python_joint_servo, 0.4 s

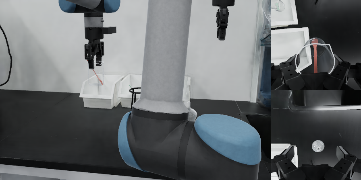R joints -197 -79 78 -89 -90 75, 585 -328 325, 0 0 -100, -100 3 0, 85. L joints -203 -67 79 -102 -90 74, 652 158 200, 0 0 -100, -99 12 0, 65. Camera -535 -212 411, 95 16 -25, 17 -99 0
right.servo_j([-3.433, -1.381, 1.368, -1.554, -1.571, 1.307])
right.gripper.move(0.085)
left.servo_j([-3.541, -1.164, 1.378, -1.783, -1.571, 1.293])
left.gripper.move(0.065)

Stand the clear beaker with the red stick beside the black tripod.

left.servo_j([-3.571, -1.193, 1.584, -1.959, -1.570, 1.708])
left.gripper.move(0.025)
